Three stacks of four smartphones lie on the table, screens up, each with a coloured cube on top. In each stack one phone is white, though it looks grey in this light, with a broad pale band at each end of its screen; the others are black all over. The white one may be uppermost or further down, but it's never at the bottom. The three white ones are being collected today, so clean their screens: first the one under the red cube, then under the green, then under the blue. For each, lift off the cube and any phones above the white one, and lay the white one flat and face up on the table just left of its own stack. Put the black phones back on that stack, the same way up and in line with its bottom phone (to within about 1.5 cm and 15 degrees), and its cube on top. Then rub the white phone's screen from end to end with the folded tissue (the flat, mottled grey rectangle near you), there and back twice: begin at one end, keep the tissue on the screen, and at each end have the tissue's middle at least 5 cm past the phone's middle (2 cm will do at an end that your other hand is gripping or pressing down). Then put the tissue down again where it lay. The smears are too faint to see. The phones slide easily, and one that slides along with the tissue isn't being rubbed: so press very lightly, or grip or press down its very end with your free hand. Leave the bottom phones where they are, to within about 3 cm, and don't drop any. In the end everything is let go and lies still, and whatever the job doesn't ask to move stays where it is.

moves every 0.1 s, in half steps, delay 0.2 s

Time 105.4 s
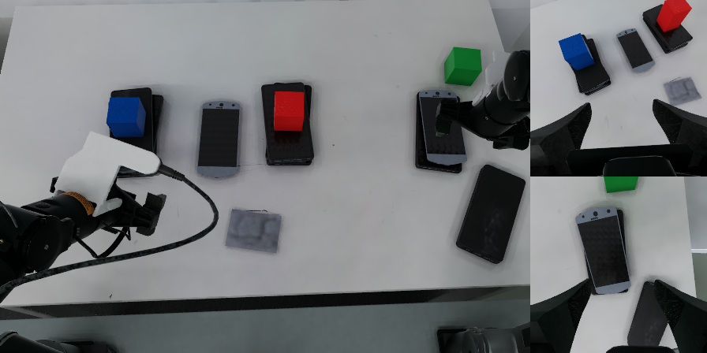C566 R581664344505598517597499475093 L449652314519583553594501465093

R477486525503494500500
R481484521
R483484517504496501500
R484482515
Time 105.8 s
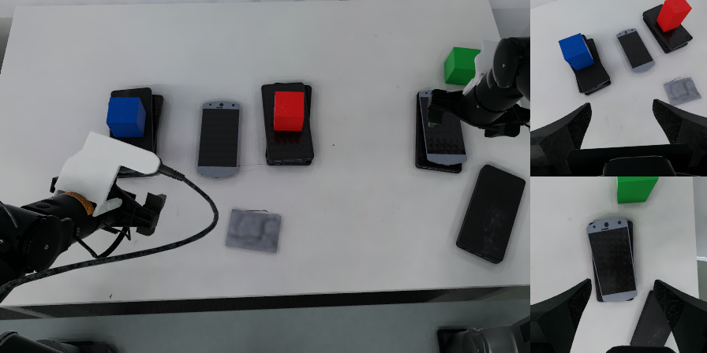C566 R579665349505598517598499479093 L449652314519583553594501465093

R484482515504496501500
R484480515504496501500
R484482513
R487482507
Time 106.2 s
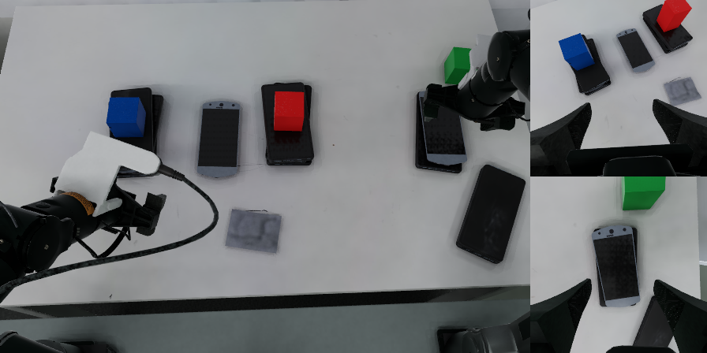C566 R578665352505598518598499480093 L449652314519583553594501465093

R489482503
R490480499
R490480499
R490480499
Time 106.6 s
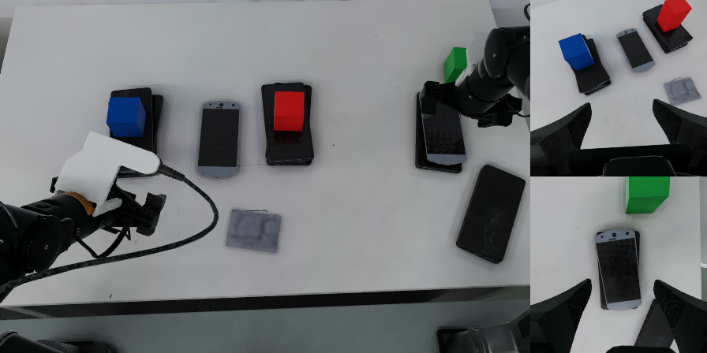C566 R577665353504598518598499482093 L449652314519583553594501465093

R492480500
R496484501
R499490501
R500496500
